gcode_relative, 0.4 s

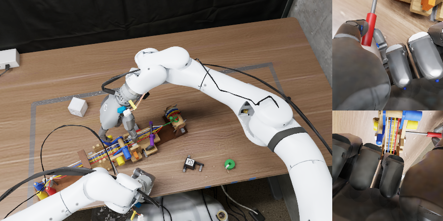R 454 142 215, -14 -23 -96, -33 -91 26, 78, tips -73 -118 233, -71 -211 234, -30 -145 134, -9 -147 131, 10 -153 122. L 346 175 66, 64 54 -55, 17 -80 -58, 10, tips -56 159 220, -57 178 222, -30 153 127, -9 155 123, 10 160 115. Camera 47 80 1131, 46 -9 -88, -19 -98 0

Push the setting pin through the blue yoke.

T1 G91 G1 X10.7 Y42.4 Z-11.0 A-2.7 B-9.1 C-0.5 S36.3
T1 M100 (thumb) 8.6 -20.7 -0.4
T1 M100 (index) 9.7 23.6 0.1
T2 G91 G1 X0.5 Y0.8 Z-0.1 A0.1 B-0.1 C0.0 S0.0
